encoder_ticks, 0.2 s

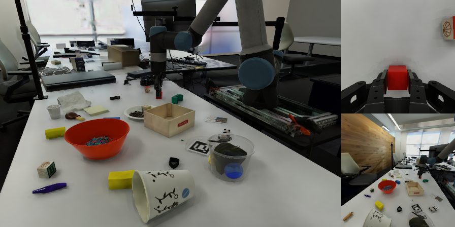R joints -235 -74 128 -145 -90 -26, 366 -295 31, 1 -1 -100, -50 -87 0, 28. Camera 731 689 358, -37 -84 -39, -92 40 0
-630,1208,3504,402,1024,1755,28

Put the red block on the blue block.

-630,1205,3500,416,1025,1756,0
